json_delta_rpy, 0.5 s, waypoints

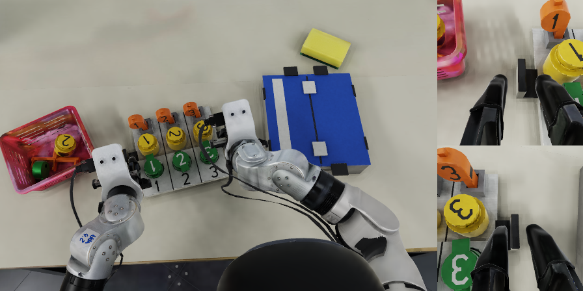R 388 19 57, 74 17 -65, 22 -98 -1, 20. L 332 229 56, 81 19 -55, 23 -97 0, 22. Camera 76 54 682, 41 -2 -91, -4 -100 0

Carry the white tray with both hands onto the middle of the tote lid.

{"right": {"position": {"x": 8.7, "y": 0.4, "z": -27.4}, "rotation": {"roll": -0.1, "pitch": 0.3, "yaw": -0.1}}, "left": {"position": {"x": 17.9, "y": 1.7, "z": -29.8}, "rotation": {"roll": 0.3, "pitch": -0.4, "yaw": -0.4}, "grip": 0.26}}
